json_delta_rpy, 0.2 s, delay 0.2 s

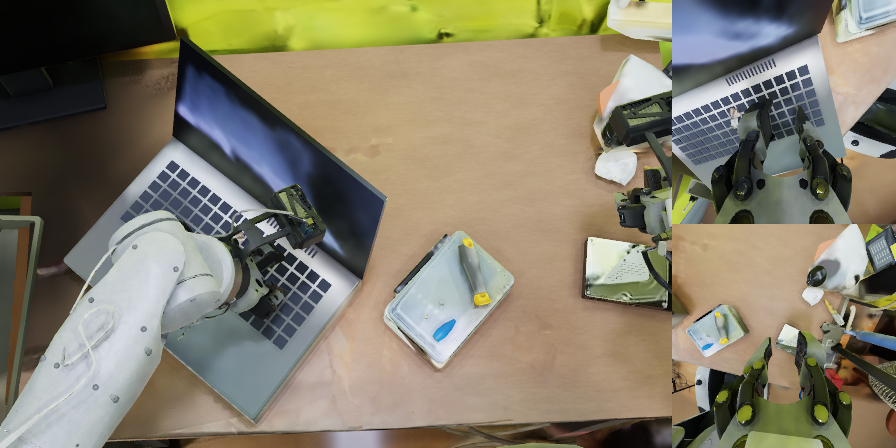R 446 -394 199, 50 5 -86, 9 -100 0, 33. L 470 29 89, 13 -39 -91, -94 -33 1, 28. Camera 189 12 1085, 32 -7 -94, -22 -97 0

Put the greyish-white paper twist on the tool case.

{"right": {"grip": 0.28}, "left": {"position": {"x": 10.2, "y": 5.1, "z": -0.3}, "rotation": {"roll": -0.5, "pitch": -0.2, "yaw": -0.4}}}
